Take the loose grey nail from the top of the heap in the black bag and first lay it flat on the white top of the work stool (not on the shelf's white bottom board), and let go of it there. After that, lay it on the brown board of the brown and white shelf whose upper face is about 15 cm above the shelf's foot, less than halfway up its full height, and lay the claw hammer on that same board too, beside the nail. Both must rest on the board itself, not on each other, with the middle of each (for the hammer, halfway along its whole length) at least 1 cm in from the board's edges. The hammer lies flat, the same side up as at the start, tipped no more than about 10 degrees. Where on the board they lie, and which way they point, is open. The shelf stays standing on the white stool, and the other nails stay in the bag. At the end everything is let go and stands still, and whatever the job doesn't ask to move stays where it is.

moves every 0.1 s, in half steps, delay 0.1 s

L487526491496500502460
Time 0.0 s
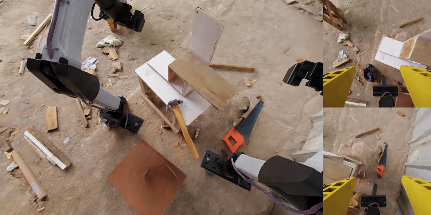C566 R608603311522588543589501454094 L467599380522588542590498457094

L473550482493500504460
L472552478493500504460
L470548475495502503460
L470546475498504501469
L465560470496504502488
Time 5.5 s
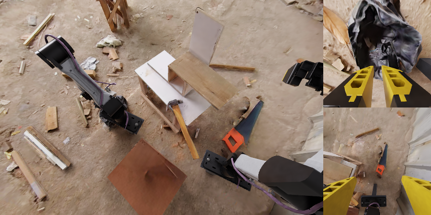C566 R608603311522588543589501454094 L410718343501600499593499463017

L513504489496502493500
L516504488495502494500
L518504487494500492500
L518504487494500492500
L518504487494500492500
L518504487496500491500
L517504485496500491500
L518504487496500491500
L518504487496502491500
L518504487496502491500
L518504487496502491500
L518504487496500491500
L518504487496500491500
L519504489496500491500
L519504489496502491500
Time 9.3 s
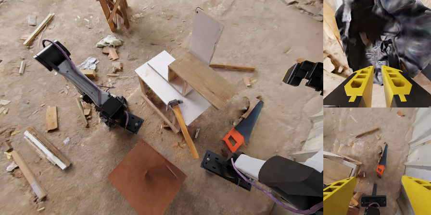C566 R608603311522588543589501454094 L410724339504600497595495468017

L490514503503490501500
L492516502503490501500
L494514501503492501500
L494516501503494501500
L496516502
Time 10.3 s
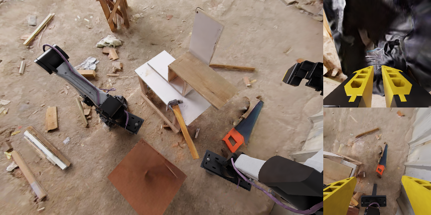C566 R608603311522588543589501454094 L408730338504600497596496472017

L497514504
L497516504
L499518503
L500500500500500500500
L500500500
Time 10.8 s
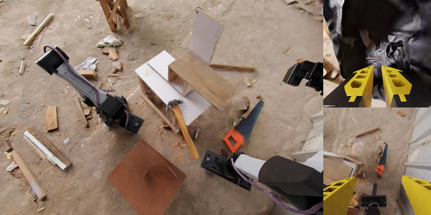C566 R608603311522588543589501454094 L407732339503600498596497472017

L500498500
L500496500
L502494499
L500492500
L498492501
L496492502
L496492502500500500489
L496492502500500500489
L498492501
L498492501
L498492501
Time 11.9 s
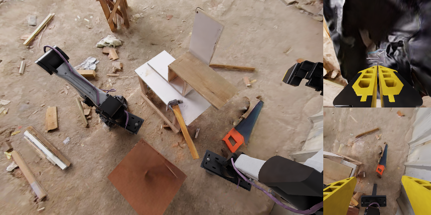C566 R608603311522588543589501454094 L407732339503600498596496472002

L498492501
L498492501
L496492502
L496494502
L498496501
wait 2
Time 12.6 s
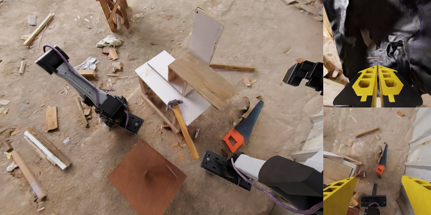C566 R608603311522588543589501454094 L407731339503600498596496472002

L500466500501504502500
L500436500501510502500
L498402501501516502500
L499390503500520500500
L518390500497522495500
L539394494493522490500
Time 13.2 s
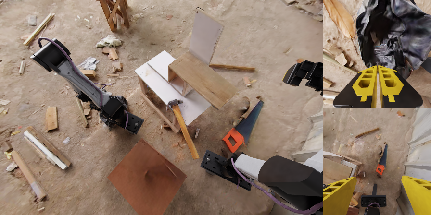C566 R608603311522588543589501454094 L404715341498600501594502466002

L566394499491524487500
L588394506489528486500
L606398513489526486500
L618404514486522485500
L622408512486516485500
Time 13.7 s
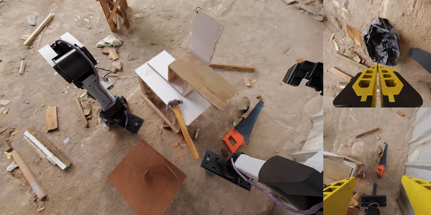C566 R608603311522588543589501454094 L416689348497600503584505446002

L614408515485512487500
L604402522488510490500
L599398525490508494500
L602402526488506495500
L604408527489506496500
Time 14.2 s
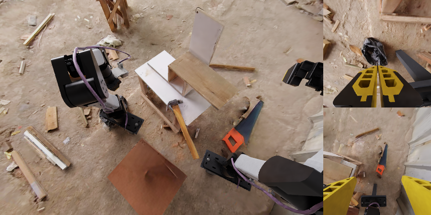C566 R608603311522588543589501454094 L438670357500600501572501430002

L595430527489504496500
L586452525490502498500
L578470527491500500500
L555482522493498499500
L558488532497500499500
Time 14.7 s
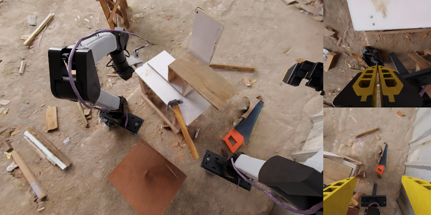C566 R608603311522588543589501454094 L455660362501600498564498423002

L565496537500502500500
L583498546500506500500
L565498542
L565500546505502497500
L565504546505504497500
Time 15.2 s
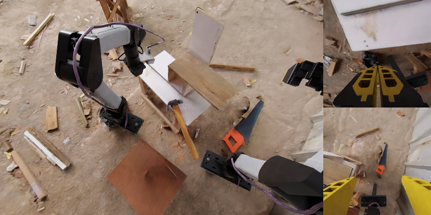C566 R608603311522588543589501454094 L467660367500600494560496420002

L571506550505506497500
L568508549507506496500
L551504542507502496500
L536512533507500496500
L527520527505498497500
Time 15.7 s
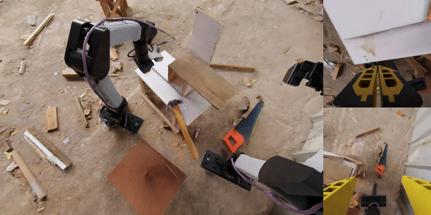C566 R608603311522588543589501454094 L476661371499600495555496417002

L523524524505498497500
L521526521
L520526517
L516528514
L515530513
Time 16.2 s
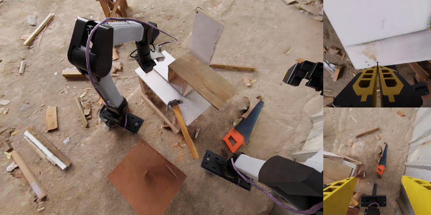C566 R608603311522588543589501454094 L478663373500600497555497417002

L515530513
L514524511
L513518509
L511514508
L511514508
